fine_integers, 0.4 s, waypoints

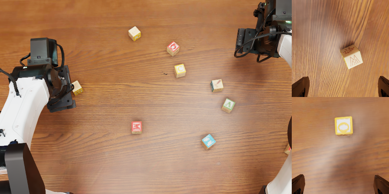R 472 -265 94, 41 4 -91, -11 -99 -9, 73. L 333 276 97, 27 2 -96, 94 21 27, 72. Camera 12 33 907, 35 2 -94, -1 -100 -2
47230,-26459,9357,-30001,1955,-6460,7307,33272,27596,9738,18394,22834,2747,7247

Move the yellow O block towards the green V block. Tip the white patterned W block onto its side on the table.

51261,-27001,8285,-30987,1367,-5368,7214,35120,27969,9034,15640,24628,-265,7226
